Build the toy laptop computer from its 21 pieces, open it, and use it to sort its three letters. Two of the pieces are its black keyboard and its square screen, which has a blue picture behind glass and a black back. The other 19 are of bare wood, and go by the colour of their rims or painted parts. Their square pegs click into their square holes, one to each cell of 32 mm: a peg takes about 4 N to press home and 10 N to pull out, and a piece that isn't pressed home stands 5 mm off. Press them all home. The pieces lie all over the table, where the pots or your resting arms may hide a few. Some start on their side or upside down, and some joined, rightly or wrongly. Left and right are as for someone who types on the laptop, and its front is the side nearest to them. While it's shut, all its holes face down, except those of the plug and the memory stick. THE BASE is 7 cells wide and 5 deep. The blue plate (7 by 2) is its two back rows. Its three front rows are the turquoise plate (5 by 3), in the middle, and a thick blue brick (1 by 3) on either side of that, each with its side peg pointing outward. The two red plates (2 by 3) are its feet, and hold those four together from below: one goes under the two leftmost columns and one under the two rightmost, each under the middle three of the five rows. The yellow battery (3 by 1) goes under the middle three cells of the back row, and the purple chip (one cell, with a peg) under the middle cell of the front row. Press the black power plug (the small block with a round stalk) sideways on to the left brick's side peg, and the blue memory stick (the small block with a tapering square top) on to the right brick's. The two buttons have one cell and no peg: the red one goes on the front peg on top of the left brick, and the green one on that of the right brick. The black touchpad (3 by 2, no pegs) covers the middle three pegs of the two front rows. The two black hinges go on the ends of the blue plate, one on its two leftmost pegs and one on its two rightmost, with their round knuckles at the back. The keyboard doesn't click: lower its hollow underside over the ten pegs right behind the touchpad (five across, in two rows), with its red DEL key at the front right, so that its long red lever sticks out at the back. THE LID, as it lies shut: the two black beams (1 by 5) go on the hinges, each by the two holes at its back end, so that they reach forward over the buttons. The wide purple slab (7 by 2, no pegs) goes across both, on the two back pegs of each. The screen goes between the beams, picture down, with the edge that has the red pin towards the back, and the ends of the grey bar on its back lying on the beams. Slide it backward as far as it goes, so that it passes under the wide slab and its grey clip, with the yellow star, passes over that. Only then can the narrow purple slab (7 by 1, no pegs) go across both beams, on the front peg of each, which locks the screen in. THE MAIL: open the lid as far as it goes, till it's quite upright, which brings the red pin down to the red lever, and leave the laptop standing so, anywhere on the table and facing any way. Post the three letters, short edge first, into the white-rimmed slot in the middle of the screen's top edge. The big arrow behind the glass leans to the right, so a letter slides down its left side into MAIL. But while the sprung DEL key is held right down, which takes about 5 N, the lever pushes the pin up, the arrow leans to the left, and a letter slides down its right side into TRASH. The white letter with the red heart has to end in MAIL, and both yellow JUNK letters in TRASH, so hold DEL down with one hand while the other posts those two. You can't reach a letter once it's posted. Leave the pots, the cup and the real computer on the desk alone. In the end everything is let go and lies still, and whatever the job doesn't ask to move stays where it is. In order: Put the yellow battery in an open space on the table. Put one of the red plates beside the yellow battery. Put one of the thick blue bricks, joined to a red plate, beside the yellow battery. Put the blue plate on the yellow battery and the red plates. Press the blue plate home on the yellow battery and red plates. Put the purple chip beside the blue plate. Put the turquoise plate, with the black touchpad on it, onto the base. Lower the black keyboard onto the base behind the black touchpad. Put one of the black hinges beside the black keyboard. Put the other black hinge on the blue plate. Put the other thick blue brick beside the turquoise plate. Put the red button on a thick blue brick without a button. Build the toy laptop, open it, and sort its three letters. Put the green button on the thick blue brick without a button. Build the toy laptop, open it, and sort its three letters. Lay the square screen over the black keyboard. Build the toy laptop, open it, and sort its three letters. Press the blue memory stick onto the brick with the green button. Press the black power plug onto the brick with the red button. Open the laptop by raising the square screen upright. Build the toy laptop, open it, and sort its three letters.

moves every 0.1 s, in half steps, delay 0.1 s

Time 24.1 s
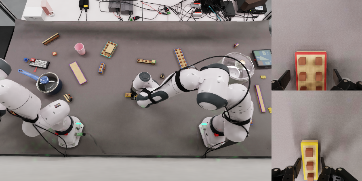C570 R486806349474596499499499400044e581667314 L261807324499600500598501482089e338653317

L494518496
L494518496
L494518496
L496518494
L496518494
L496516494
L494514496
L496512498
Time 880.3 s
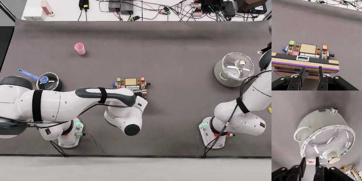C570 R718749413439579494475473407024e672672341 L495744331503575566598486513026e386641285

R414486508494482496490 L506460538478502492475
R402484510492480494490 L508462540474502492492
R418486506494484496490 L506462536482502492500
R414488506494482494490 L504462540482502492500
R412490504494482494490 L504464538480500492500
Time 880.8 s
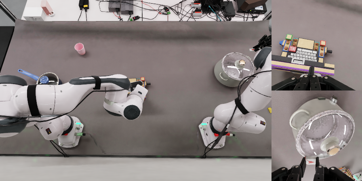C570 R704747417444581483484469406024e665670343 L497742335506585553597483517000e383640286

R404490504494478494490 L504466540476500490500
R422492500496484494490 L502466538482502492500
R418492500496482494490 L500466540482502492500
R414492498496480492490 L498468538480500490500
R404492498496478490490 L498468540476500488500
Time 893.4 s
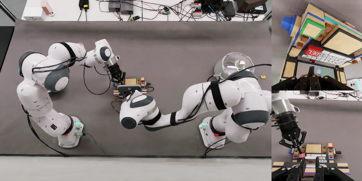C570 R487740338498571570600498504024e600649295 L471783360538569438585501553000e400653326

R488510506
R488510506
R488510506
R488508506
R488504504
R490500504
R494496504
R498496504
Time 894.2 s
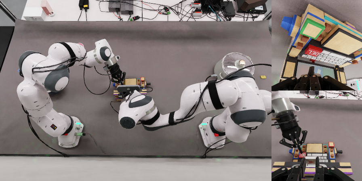C570 R485741338499572570600499503024e599650295 L471783360538569438585501553000e400653326

R502496504
R504496502
R504496502
R504496502
R504496502
R504496502
R506496502
R506496502
R508506504
R512514506
R512516506500500498490
R510518504
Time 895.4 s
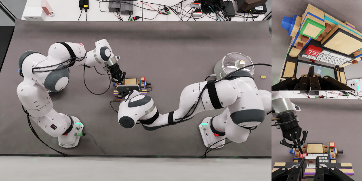C570 R485742338499572569600498503024e598650296 L471783360538569438585501553000e400653326

R510518504
R508518502
R508518502
R506518500
R506518500
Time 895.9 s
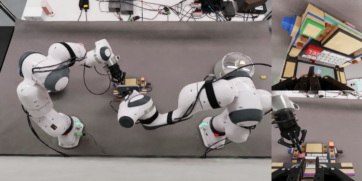C570 R485744339500572570600497503024e597651296 L471783360538569438585501553000e400653326

R506516498
R506514498
R506514498
R506512498
R506510498
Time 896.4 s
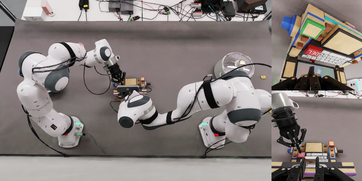C570 R485746339500572570600497502024e596651296 L471783360538569438585501553000e400653326

R504508498
R506508498
R506506498
R506504500
R506502500
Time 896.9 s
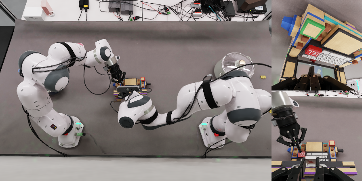C570 R485747339500572569600498503024e596651296 L471783360538569438585501553000e400653326

R506502500
R506502500
R506502500
R506498500
R504496500
R504494498
R504492498
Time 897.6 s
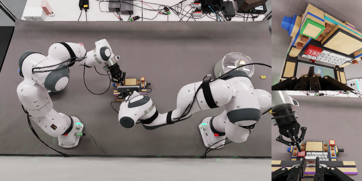C570 R485748339499572569600498503024e596651296 L471783360537569438585501553000e400653326

R504492500
R504492500
R504498498
R506504498502500500490
R506506498
R504508498
R502508498
R500508498
R500510498
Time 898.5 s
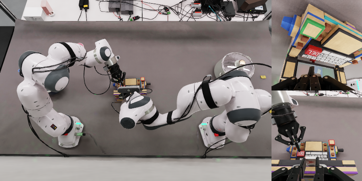C570 R486749339499572570600498503024e596651296 L471783360537569438585501553000e400653326

R498510498
R498512498
R498514498
R498514498
R498512498
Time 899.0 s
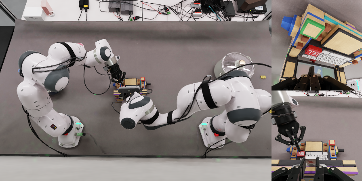C570 R486750339499571570600498504024e596651296 L471783360537569438585501553000e400653326

R498512498
R498512498
R498512498
R498512498
R498512498
R498512498
R498512498
R498512498
R500510498
R500508498
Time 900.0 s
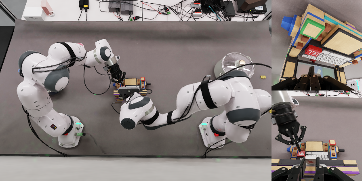C570 R486752339499571570600498504024e595652297 L471783360537569438585501553000e400653326

hold
R500488500
R500482500
R500482500
R500482500
R500482500
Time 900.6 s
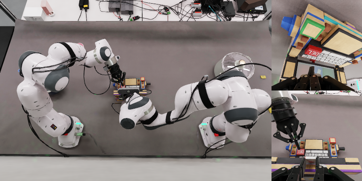C570 R485753339499572570600498503024e594653297 L471783360537569438585501553000e400653326

R502484500
R504488500
R504490498
R504492498
R504492498
R504492498500500500516
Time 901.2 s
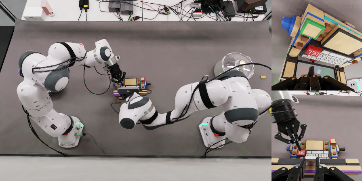C570 R485752339499572570600498503024e594652297 L471783360537569438585501553000e400653326

R504492498500500500516
R504492498500500500516
R504494498500500500509
R506496498
R506498500
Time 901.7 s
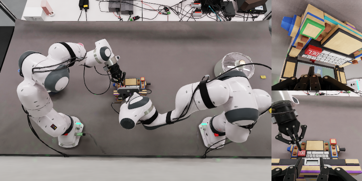C570 R485751339498571570600499503040e595652297 L471783360537569438585501553000e400653326

R506500500
R506500500
R506500500
R506500500
R506500500
R496458504502500504507
R488414508504502510507
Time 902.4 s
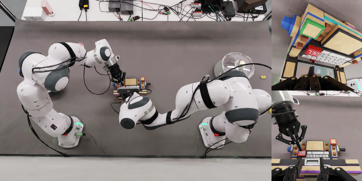C570 R485751339498571570600499503040e596651296 L471783360537569438585501553000e400653326

R494392524502504508507
R506388536498508504500
R528420552494512496500
R542452570490516490500
R544480570490516488500
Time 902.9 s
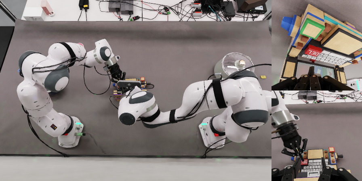C570 R488732345501571571600502497047e601649295 L471783360537569438585501553000e400653326

R544496576488516486500
R544502576488516488500
R546502580486518488500
R546502582486518490500
R548502584486518490500
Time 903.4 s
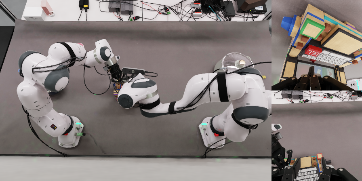C570 R498731359515575565599494484047e603648298 L471783360537569438585501553000e400653326

R546502584486518490500
R530504560490512494500
R530506558490512494500
R534508560488514494500
R544508570486516492500
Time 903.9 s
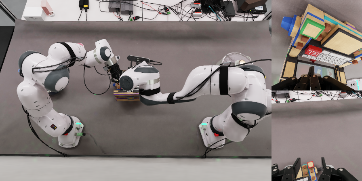C570 R507730371524577559596489475047e604648301 L471783360537569438585501553000e400653326

R530508560488512494500
R534510562488512494500
R540512562488514494500
R550514568486516494500
R534514556488512496500
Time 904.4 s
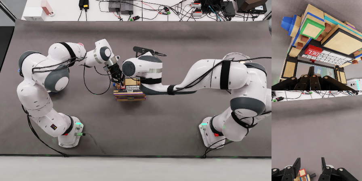C570 R518730381532580551593485466047e605648304 L471783360537569438585501553000e400653326

R538514558486514496500
R544514558486514496500
R554514564484516496500
R540514554488512496500
R544514554488512496500
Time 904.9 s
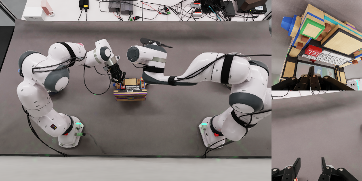C570 R529730391538582542589480458047e606648307 L471783360537569438585501553000e400653326

R548516554486514496500
R558516558484516498500
R542514550488512498500
R546516552488512498500
R552516552486514498500
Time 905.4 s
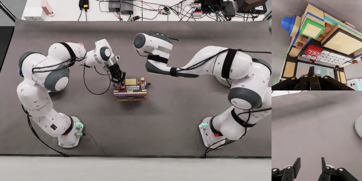C570 R540731399543584534584477452047e608649310 L471783360538569438585501553000e400653326

R562518556484516498500
R546516548486512500500
R550516550486512500500
R554518548486512500500
R566518550486514500500
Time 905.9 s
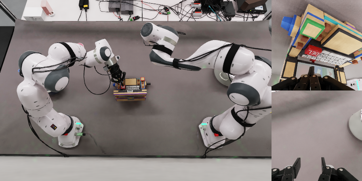C570 R551732405546586524579472446047e610649313 L471783360538569438585501553000e400653326

R550516544488512500500
R554516544488512502500
R560516542486514502500
R572518544484514502500
R556516540488512502500
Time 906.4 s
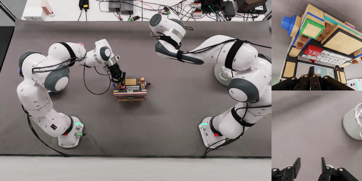C570 R564734411547587513575469441047e612649316 L471783360538569438585501553000e400653326

R558516540488512502500
R562516538488512504500
R574518538486514504500
R558516534488512502500
R562516534488512504500
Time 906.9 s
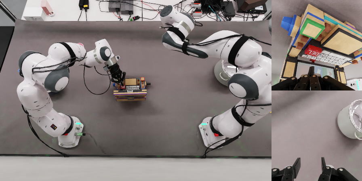C570 R578735416546589504570467437047e615649318 L471783360538569438585501553000e400653326

R566516532488512504500
R576516536486514506500
R560514532490510504500
R564516534490512504500
R566516532488512506500
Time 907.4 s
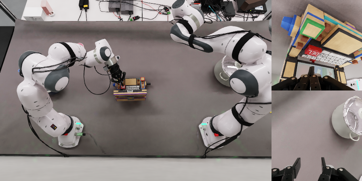C570 R591736420544590495565465433047e618649320 L471783360538569438585501553000e400653326

R576518534488514506500
R560516532490510506500
R566516532490512506500
R570518530490512506500
R580518532488514508500
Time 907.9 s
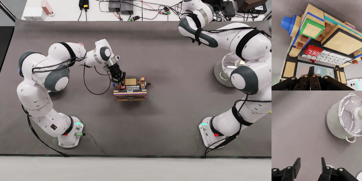C570 R604737422540591487561463430047e621650323 L471783360538569438585501553000e400653326

R564516530490510506500
R568516530490512506500
R572516528490512506500
R582518528490514508500
R566516526492510508500
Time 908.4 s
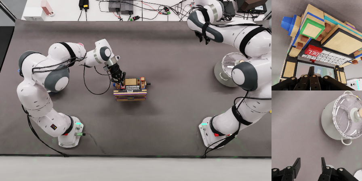C570 R618739425534592479557462427047e624650325 L471783360538569438585501553000e400653326

R572516524492510508500
R570516522492510508500
R572516520492512508500
R568516520492510508500
R548514520494508504500
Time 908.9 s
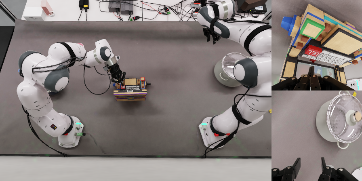C570 R632740426528592474553462424047e627651328 L471783360538569438585501553000e400653326

R538514516494506504500
R532512514494504506500
R530512512494504506500
R532510512494502506500
R532510512496502504500
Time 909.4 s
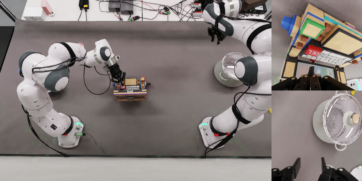C570 R637740425524592470552462423047e629652329 L471783360538569438585501553000e400653326

R528510512496502504500
R526512512496502504500
R526512512496504504500
R524512512496502504500
R520510514
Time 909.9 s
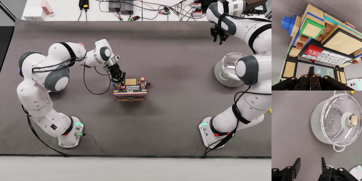C570 R641741425522593469551462423047e630652329 L471783360538569438585501553000e400653326

R514510514
R510510514
R508510516
R508510516
R508510516
R508510514
R508510514
R508510514
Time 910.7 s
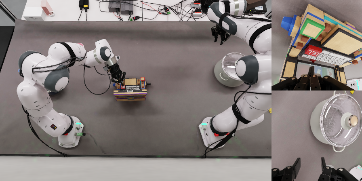C570 R642741425521593469552462423047e631652330 L471783360537569438585501553000e400653326

R508508512
R506506510
R506504510
R506504510
R506504510
R506506510
R506506508
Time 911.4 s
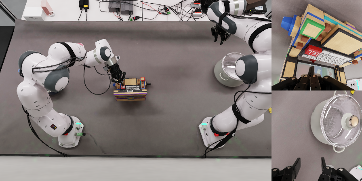C570 R642741426521593468552462423047e631652330 L471783360537569438585501553000e400653326

R506506508
R506504506
R504502504
hold
hold
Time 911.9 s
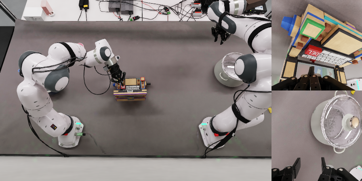C570 R643742426521592468552462423047e631653332 L471783360537569438585501553000e400653326

hold
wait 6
R528502500500506502500
R558506500498510504500
R584508502496514506500
R578510502496512506500
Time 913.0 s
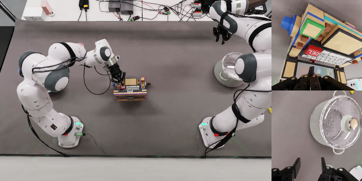C570 R649742426518592466549462422047e632654333 L471783360537569438585501553000e400653326

R578510500498512508500
R576510498498512508500
R582508496498514510500
R568506496498512508500
R572506494498512508500
